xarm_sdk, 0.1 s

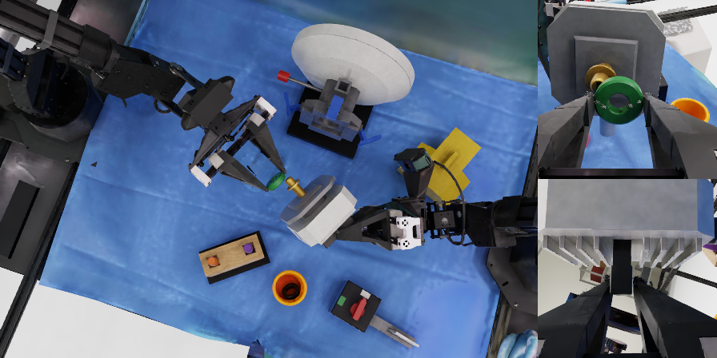R -85 -78 177, -42 89 19, 16 27 -95, 12. L -42 48 210, -40 -90 -16, -91 41 0, 32. Camera -185 8 911, 19 6 -98, 31 -95 0
right.set_servo_cartesian([-84.5, -78.3, 177.1, -78.9, -14.8, 22.2])
right.set_gripper_position(145)
left.set_servo_cartesian([-42.1, 48.1, 209.8, -179.5, -80.7, -114.7])
left.set_gripper_position(392)

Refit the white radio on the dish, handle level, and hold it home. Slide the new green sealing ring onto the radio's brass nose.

right.set_gripper_position(0)
left.set_servo_cartesian([-42.0, 43.8, 214.3, -176.2, -81.1, -118.0])
left.set_gripper_position(0)
